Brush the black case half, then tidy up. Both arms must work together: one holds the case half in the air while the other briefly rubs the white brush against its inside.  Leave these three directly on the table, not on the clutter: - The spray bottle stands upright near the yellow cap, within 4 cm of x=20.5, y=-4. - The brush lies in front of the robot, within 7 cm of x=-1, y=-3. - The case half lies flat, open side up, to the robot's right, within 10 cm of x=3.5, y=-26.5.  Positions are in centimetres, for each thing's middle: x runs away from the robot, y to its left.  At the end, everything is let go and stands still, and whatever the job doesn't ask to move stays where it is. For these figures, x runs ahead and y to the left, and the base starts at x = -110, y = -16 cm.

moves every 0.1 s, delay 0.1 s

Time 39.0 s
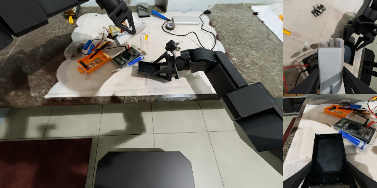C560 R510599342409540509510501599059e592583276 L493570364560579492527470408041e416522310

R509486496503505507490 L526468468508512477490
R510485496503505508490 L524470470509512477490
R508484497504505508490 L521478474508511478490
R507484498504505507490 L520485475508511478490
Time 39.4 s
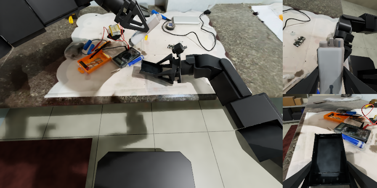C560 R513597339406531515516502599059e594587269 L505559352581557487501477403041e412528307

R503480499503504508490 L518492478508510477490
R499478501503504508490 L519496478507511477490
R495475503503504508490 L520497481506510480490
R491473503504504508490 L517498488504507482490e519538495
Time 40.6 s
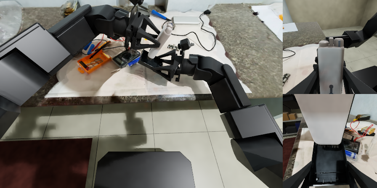C560 R511588340405516526527502596059e590592263 L514561339594521472472499404041e417551303

R497488500502500503490 L501495501
R497489501502501502490 L501496501
R497491500 L500496501
R498493500 L500497501
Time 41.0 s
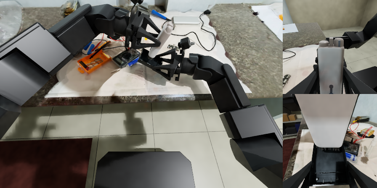C560 R511586340405514527527501596059e590592263 L514561339594520473472499404041e418551304

R500496500
R500497500
hold
hold
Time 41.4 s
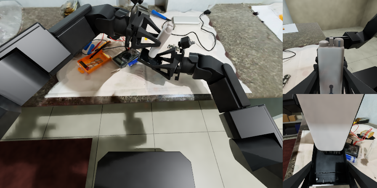C560 R510585340405513527527501596059e590593263 L514561339594520473472499404041e418551303

hold
L499501500
L497504500
L496506500
L496508501
L497510500
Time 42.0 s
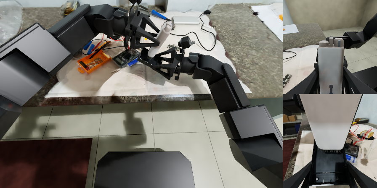C560 R510585340405513527527501596059e590593263 L513561339594519473472500404041e418552303

L497509501
L498508500
L498508500
L497508500e497498499
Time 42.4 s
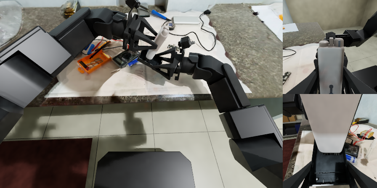C560 R510585340405513527527501596059e590593263 L512564340594520473472500404041e418553303

L497509500e497497499
L495511500
L494509502
L493511502
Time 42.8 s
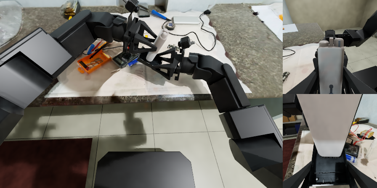C560 R510585340405513527527501596059e589593263 L512566339594518472471500404041e418554302

R501498501 L500500500500500500490
R501498501 L500500500
R501498501
R501499501
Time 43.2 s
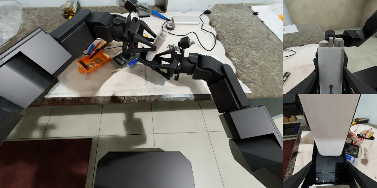C560 R510585340405513527528501596059e589593263 L512566340594517472471501404041e418554302

R501499501
L495499500501499502490
L490497502501499504490
L488496501501500503490
L485495503
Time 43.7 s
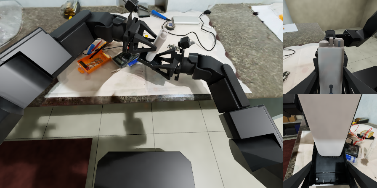C560 R510585340405513527528501596059e589593263 L512566340594518472472500404041e418554302

L492500502
L499505500e496495500
L508509497e501499500
L513512494
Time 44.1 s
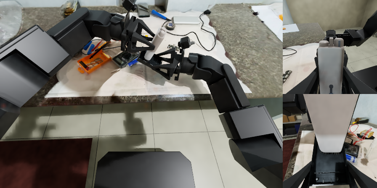C560 R510585340405513527528501596059e589593263 L511566340595518473473500404041e417552303

L514511493
R500497500 L516510491
R500498500 L510507492
R500498500 L503504495
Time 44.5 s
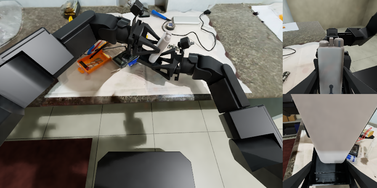C560 R510586340405513528528501596059e589593263 L515568340594520474473501404041e419554303

L500503497
L500503497
L500503497
R500498500 L500503497
L500503498
L500502498
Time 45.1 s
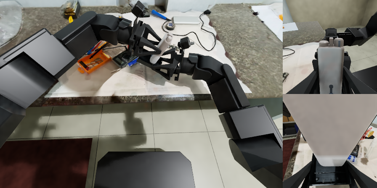C560 R510586340405513528528501596059e589593263 L516568339594520473473501404041e419554303

L499502498
R500498500 L500502498
L499502499
R500498500 L496498501
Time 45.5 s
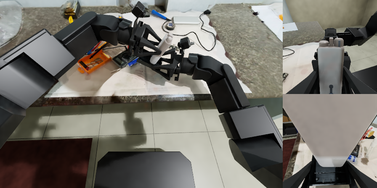C560 R510586340405513527528501596059e589593263 L516569339594520473472501404041e419554303

L494494502
R500498500 L488490503
L479487507
L475486510
L475485513501497501490
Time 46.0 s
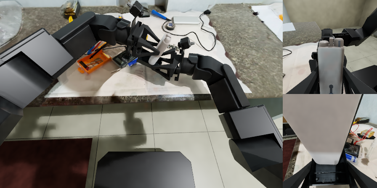C560 R510586340405513527527501596059e589593263 L513568337594519471470500405041e418553303

L487492509e490484502
L497498506e497491502
L508503502
R500498500 L515504500
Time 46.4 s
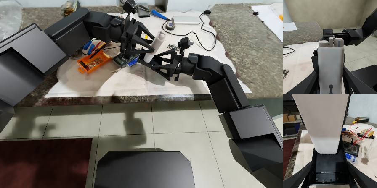C560 R510586340405514528528501596059e589593263 L510567339594519472472500404041e415550303

R500497499 L517505498
R500497499 L516506496
R500497500 L506499498
R500497500 L499493500e497489503
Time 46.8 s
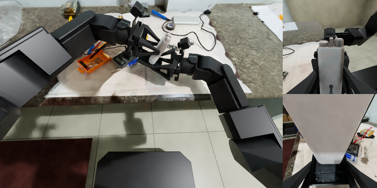C560 R510586340405514527528501596059e589593263 L515569338594520473473501404041e418552303

R500497500 L489490503e491483503
R500498500 L480487506
L474485511
L476485513
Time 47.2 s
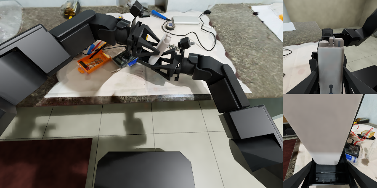C560 R510585340405513527527501596059e589593263 L513567337594519471470499404041e417549304

L487493510
L497499508
L506502504
L512506502
